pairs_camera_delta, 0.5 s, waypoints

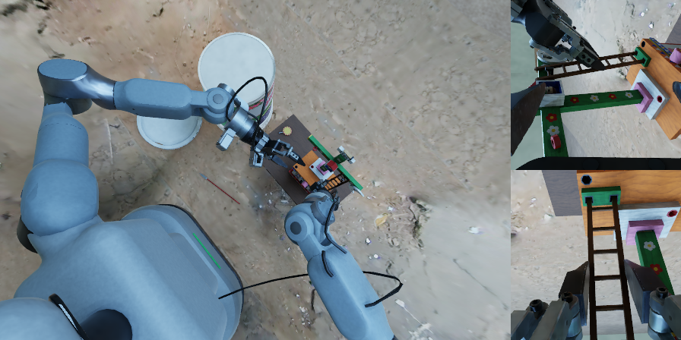R 240 48 835, 43 -26 86, -66 -74 11, 31. L 123 -10 802, 78 55 30, -38 4 92, 101. Camera 1205, 0 -14 -99

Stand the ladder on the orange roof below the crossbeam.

R: grip=+15 | L: position x=+0 y=+0 z=+0 grip=-41
